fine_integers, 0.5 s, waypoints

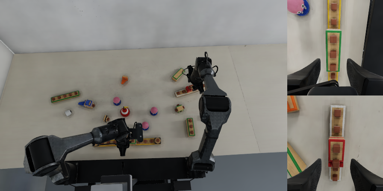R 415 -349 81, 1 -3 -100, -96 -28 0, 50. L 127 30 108, 1 -1 -100, -100 1 -1, 46. Camera -40 -48 1013, 40 -3 -92, -5 -100 1
41458,-34946,8054,24976,-18747,505,5047,12694,2958,10783,22119,-22278,208,4578

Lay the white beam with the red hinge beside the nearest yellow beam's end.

41447,-35444,5085,24614,-18983,667,5178,12693,2957,10781,22119,-22277,207,4634
